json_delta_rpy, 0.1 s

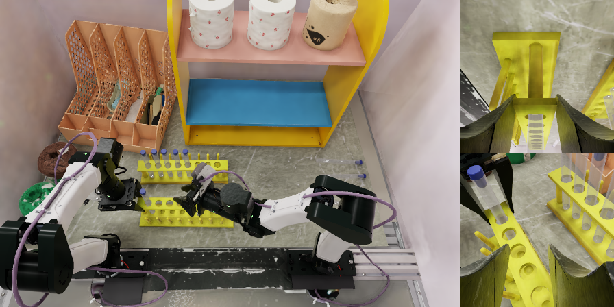R 169 107 136, 45 89 -11, 87 -46 -15, 37. L 162 234 78, -1 -13 -99, 100 -2 0, 37. Camera -187 2 942, 52 -4 -85, -2 -100 4

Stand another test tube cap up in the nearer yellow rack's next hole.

{"right": {"position": {"x": 8.7, "y": -25.2, "z": -2.8}, "rotation": {"roll": -1.4, "pitch": 4.3, "yaw": -4.0}, "grip": 0.42}, "left": {"grip": 0.20}}
